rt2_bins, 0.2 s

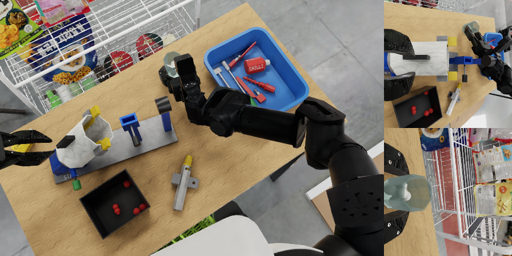R 656 -284 34, 84 -23 -50, -26 -97 0, 56. L 555 144 209, -17 -70 -69, -97 24 -1, 26. Camera 137 6 1077, 28 -19 -94, -57 -82 0

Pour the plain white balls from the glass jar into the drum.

0 129 127 130 128 128 128 214 128 128 128 128 128 128 179
